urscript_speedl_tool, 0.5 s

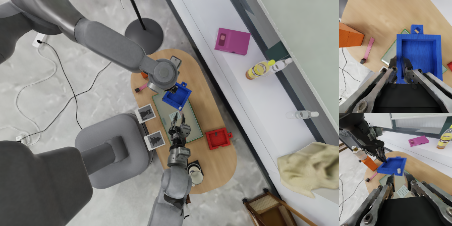R 50 593 30, 9 59 80, 97 12 -20, 29. L 1 659 178, 7 99 12, 87 0 -50, 14. Camera 841, 0 100 6, 100 0 0

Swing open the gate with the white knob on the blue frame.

speedl(in_tool([0.002, 0.001, 0.006, 0.00, 0.00, 0.00]), a=5) # right
rq_move(168) # right
speedl(in_tool([-0.003, -0.001, -0.001, 0.02, -0.01, 0.00]), a=5) # left
rq_move(255) # left
